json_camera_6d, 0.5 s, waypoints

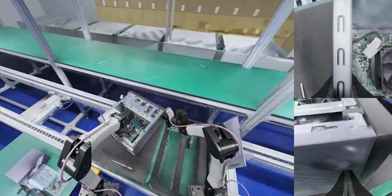R 131 153 922, -63 -14 77, 72 -49 50, 0. L -208 240 793, -38 46 80, 59 -55 59, 13. Camera 872, 0 -70 -71
{"right": {"position": [0.131, 0.153, 0.922], "rotation": [-0.304, -0.862, -0.407, 0.718, -0.488, 0.497], "gripper": 0.000}, "left": {"position": [-0.208, 0.240, 0.793], "rotation": [-0.716, -0.695, 0.067, 0.589, -0.549, 0.593], "gripper": 0.013}}

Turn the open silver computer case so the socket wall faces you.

{"right": {"position": [0.131, 0.153, 0.922], "rotation": [-0.301, -0.864, -0.403, 0.719, -0.483, 0.499], "gripper": 0.000}, "left": {"position": [-0.210, 0.238, 0.793], "rotation": [-0.712, -0.698, 0.070, 0.592, -0.544, 0.595], "gripper": 0.000}}
